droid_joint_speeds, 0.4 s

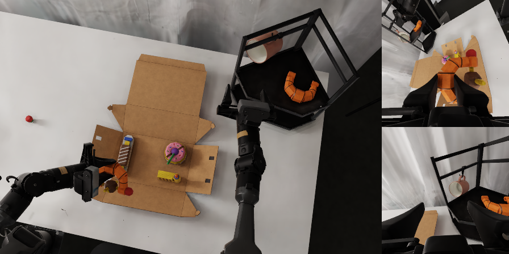R joints 6 96 -72 -42 -12 53, 531 -233 291, 96 19 -21, 14 -97 -21, 98. L joints -20 63 -45 -52 40 110, 250 94 230, 44 -65 -62, -85 -7 -53, 35. Camera 122 -165 1272, 27 6 -96, 21 -98 0

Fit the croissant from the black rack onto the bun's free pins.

[-0.11, 0.17, -0.35, 0.16, 0.47, -0.24, 0.00, 0.00, 0.00, 0.00, 0.00, 0.00, 0.00, 1.00]
